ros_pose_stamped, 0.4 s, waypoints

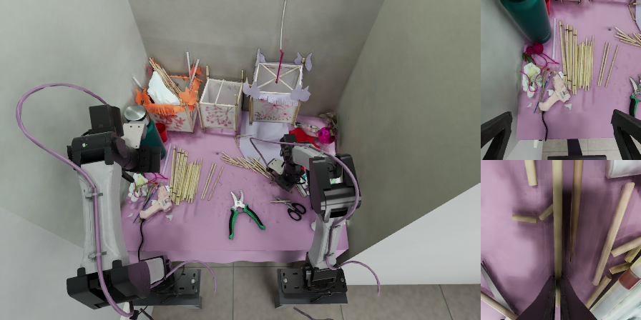R 339 -184 14, 0 0 -100, 71 -70 0, 4. L 272 274 307, 45 0 -89, -2 -100 -1, 90. Camera -117 10 932, 53 -2 -85, -1 -100 1
right_pose: {position: {x: 0.3393, y: -0.1844, z: 0.0141}, orientation: {x: 0.922, y: 0.386, z: -0.001, w: 0.002}}
right_gripper: {position: 0.0038}
left_pose: {position: {x: 0.2724, y: 0.2738, z: 0.3070}, orientation: {x: -0.972, y: 0.009, z: -0.233, w: 0.003}}
left_gripper: {position: 0.0896}

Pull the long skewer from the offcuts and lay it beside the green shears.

right_pose: {position: {x: 0.3342, y: -0.1719, z: 0.0626}, orientation: {x: 0.932, y: 0.363, z: -0.001, w: 0.002}}
right_gripper: {position: 0.0000}
